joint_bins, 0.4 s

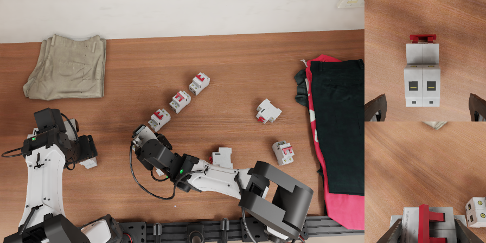R joints 60 106 54 16 14 9, 277 152 97, 61 57 -55, 69 -72 1, 43. L joints 20 79 53 -54 0 1, 242 340 102, 17 5 -98, 33 -94 1, 71. Camera 28 24 904, 36 0 -93, -4 -100 -1

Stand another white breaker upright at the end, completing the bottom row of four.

128 128 129 127 128 128 89 128 128 128 128 128 128 197
